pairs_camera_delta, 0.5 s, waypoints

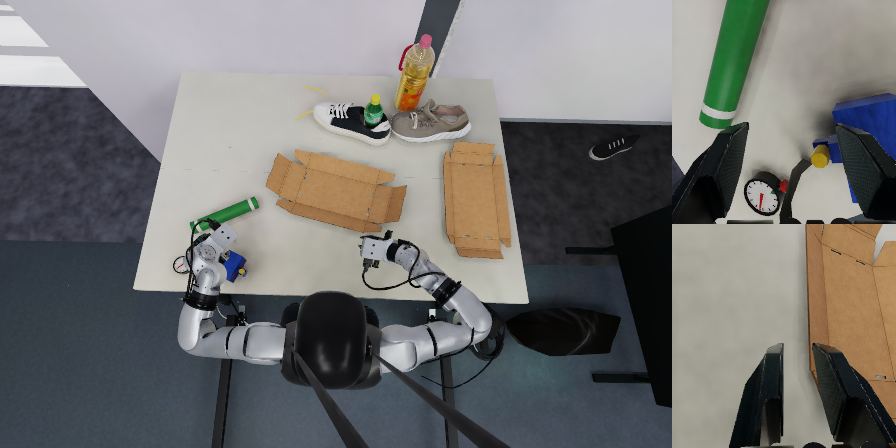R 74 51 940, -68 -20 70, 21 -97 -8, 19. L -332 59 946, -6 -16 99, 68 71 16, 60. Camera 1000, 2 -33 -95

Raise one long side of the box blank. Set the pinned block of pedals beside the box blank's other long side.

R: position x=+2 y=-28 z=+12 rotation rx=+19.7 ry=+16.8 rz=+3.9 grip=+15 | L: position x=+3 y=+65 z=-33 rotation rx=+7.7 ry=+21.1 rz=-15.4 grip=+10
